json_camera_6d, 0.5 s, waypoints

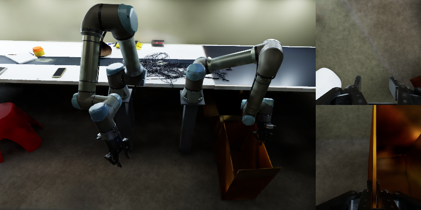R 730 275 1308, -4 98 17, -100 -6 8, 6. L -170 276 912, 24 83 50, 57 -54 62, 52. Camera 1419, 0 -77 -64
{"right": {"position": [0.730, 0.275, 1.308], "rotation": [-0.088, 0.169, -0.982, -0.995, -0.055, 0.080], "gripper": 0.006}, "left": {"position": [-0.170, 0.276, 0.912], "rotation": [-0.784, -0.135, 0.606, 0.572, -0.536, 0.621], "gripper": 0.052}}

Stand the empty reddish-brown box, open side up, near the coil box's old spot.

{"right": {"position": [0.730, 0.258, 1.305], "rotation": [-0.089, 0.173, -0.981, -0.995, -0.054, 0.081], "gripper": 0.052}, "left": {"position": [-0.170, 0.277, 0.912], "rotation": [-0.784, -0.137, 0.605, 0.573, -0.532, 0.623], "gripper": 0.053}}
